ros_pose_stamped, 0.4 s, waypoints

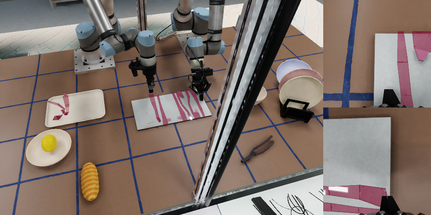R 448 -78 61, 14 0 -99, -99 0 -14, 2. L 543 183 24, 58 0 -81, 0 -100 1, 0. Camera 1324 -241 918, -65 16 -75, 25 97 0
right_pose: {position: {x: 0.4483, y: -0.0780, z: 0.0614}, orientation: {x: -0.704, y: 0.707, z: -0.050, w: 0.048}}
right_gripper: {position: 0.0021}
left_pose: {position: {x: 0.5428, y: 0.1833, z: 0.0239}, orientation: {x: 0.952, y: 0.003, z: 0.305, w: 0.003}}
left_gripper: {position: 0.0000}

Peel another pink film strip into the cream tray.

right_pose: {position: {x: 0.4786, y: -0.0806, z: 0.1614}, orientation: {x: -0.704, y: 0.707, z: -0.050, w: 0.049}}
right_gripper: {position: 0.0000}
left_pose: {position: {x: 0.5428, y: 0.1833, z: 0.0219}, orientation: {x: 0.953, y: 0.005, z: 0.302, w: 0.002}}
left_gripper: {position: 0.0005}
